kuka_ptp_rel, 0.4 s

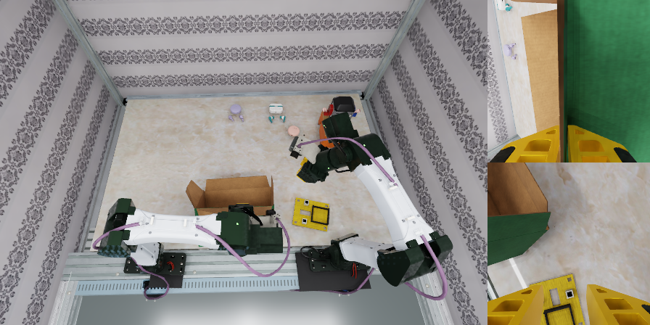R joints 16 70 75 -73 -22 -41, 225 -173 244, 23 47 -85, 89 -46 -1, 30. L joints -89 92 82 -76 -45 1, 110 9 208, 69 -6 -72, -72 0 -69, 3. Camera -151 2 956, 49 0 -87, -2 -100 -1

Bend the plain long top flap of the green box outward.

R: PTP_REL {A1 -0.01, A2 -0.03, A3 0.03, A4 0.04, A5 0.23, A6 0.05}
R: GRIP(30.4)
L: PTP_REL {A1 0.58, A2 -0.35, A3 1.22, A4 -2.26, A5 -6.76, A6 -0.18}
L: GRIP(0.0)
